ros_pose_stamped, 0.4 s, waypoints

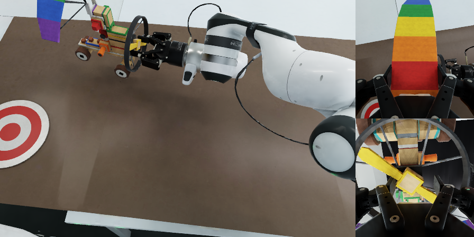R 619 209 194, 17 99 -1, -98 17 5, 64. L 655 325 466, 50 -9 -86, -18 -98 0, 75. Camera -7 8 859, 49 6 -87, 10 -99 -1
right_pose: {position: {x: 0.6195, y: 0.2091, z: 0.1942}, orientation: {x: -0.444, y: 0.555, z: 0.466, w: 0.527}}
right_gripper: {position: 0.0636}
left_pose: {position: {x: 0.6549, y: 0.3249, z: 0.4658}, orientation: {x: 0.961, y: -0.086, z: 0.260, w: 0.026}}
left_gripper: {position: 0.0747}

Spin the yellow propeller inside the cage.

right_pose: {position: {x: 0.6273, y: 0.2096, z: 0.1899}, orientation: {x: -0.140, y: 0.690, z: 0.660, w: 0.262}}
right_gripper: {position: 0.0639}
left_pose: {position: {x: 0.6545, y: 0.3249, z: 0.4669}, orientation: {x: 0.961, y: -0.085, z: 0.261, w: 0.026}}
left_gripper: {position: 0.0342}
